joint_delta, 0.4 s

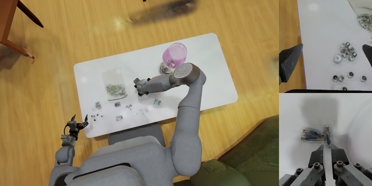R joints 16 61 -107 87 122 -26 26, 368 -164 35, 0 1 -100, 51 -86 -1, 12. L joints 117 -54 -44 -114 -29 4 10, 294 335 183, 78 -20 -59, -24 -97 2, 88. Camera 193 -97 1232, 15 -3 -99, -23 -97 0

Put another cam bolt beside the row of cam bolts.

R487512493477495506490499
